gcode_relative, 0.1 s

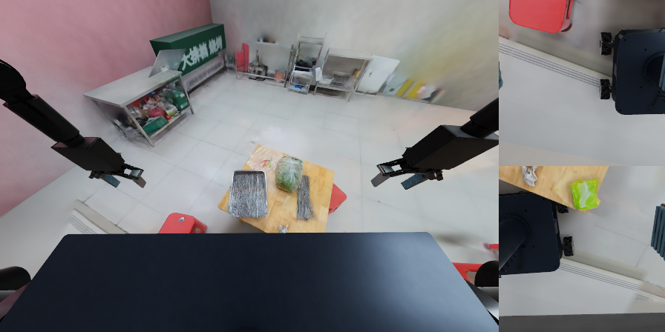R 328 -437 653, -1 4 -100, -8 -100 -4, 84. L 366 423 596, -1 0 -100, -3 -100 0, 84. Base. Camera 110 -1 1035, 61 0 -79, -1 -100 0

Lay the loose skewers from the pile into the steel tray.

M100 (base) 4.2 -2.1 0.5
